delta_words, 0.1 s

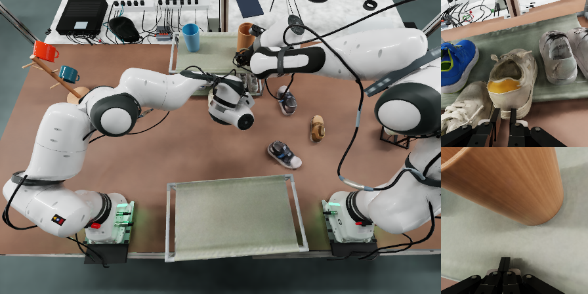R 80 728 695, -44 83 36, 89 44 7, 0. L 25 880 616, -17 62 76, 97 25 1, 16. Camera 932, -1 94 35, 100 1 0

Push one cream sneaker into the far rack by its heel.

R left 2 down 15 near 5 tipnear 1 ccw 1 L right 4 down 12 away 6 tipnear 1 tipright 1 close 1
